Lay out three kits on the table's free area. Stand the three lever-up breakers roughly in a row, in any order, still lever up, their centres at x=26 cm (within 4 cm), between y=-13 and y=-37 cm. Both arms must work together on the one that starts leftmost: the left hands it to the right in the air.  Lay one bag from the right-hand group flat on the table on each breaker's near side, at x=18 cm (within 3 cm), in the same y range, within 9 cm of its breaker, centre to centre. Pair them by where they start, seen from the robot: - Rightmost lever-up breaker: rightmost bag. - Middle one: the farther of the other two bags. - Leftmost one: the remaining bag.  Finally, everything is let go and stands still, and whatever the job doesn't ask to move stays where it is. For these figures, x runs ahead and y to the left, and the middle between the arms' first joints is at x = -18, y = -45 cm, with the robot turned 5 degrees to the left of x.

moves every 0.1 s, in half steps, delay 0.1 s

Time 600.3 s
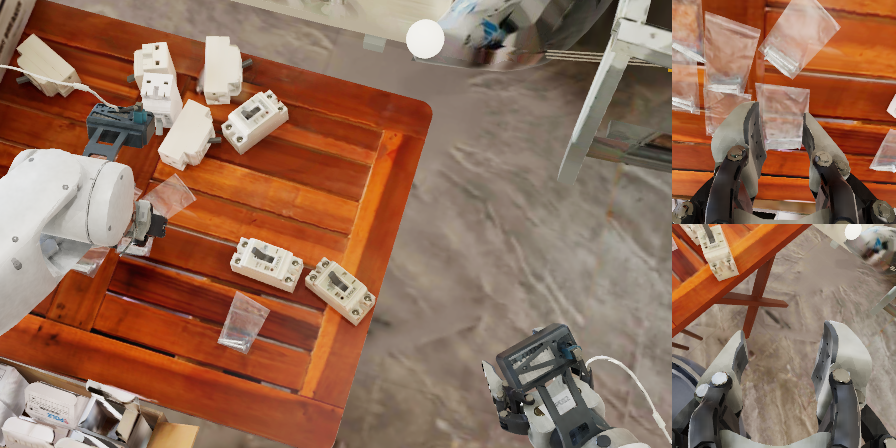C570 R544746302459552575588500548053e614676200 L445761340505597524598500482029e393686265

L541490471499506503490
L553492463499506503490
L570490458499510498490
L545494470500506500490
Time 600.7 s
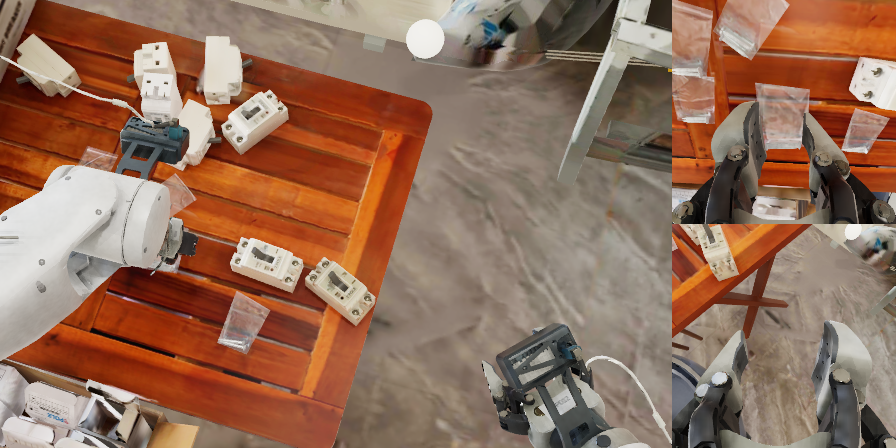C570 R544746302459552575588500548053e614676200 L454759334505597523598500478029e395687266

L545494470500506500490
L556494464500508500490e513498515
L568492458500510500490e518498517
L544494473500506500490
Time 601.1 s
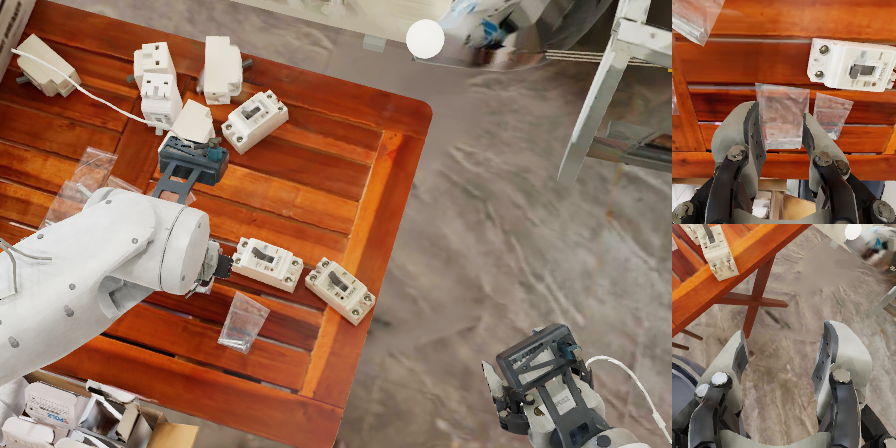C570 R544746302459552575588500548053e614676200 L464758328506597524597500475029e397688267

L545494470500506500490
L553492463500506500490
L569490456498510501490
L545494470498506501490
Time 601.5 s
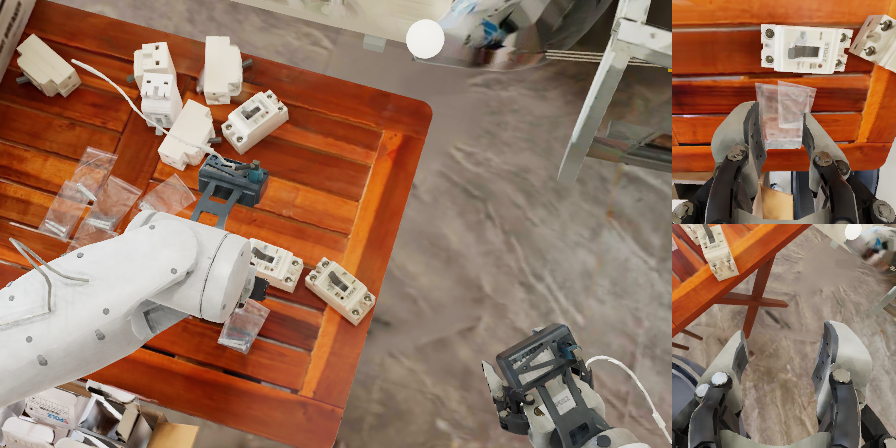C570 R544746302459552575588500548053e614676200 L474756322506597523596501471029e401689269

L545496472500506500490
L554498465500506500490
L567496454500510500490
L543496471500506500490
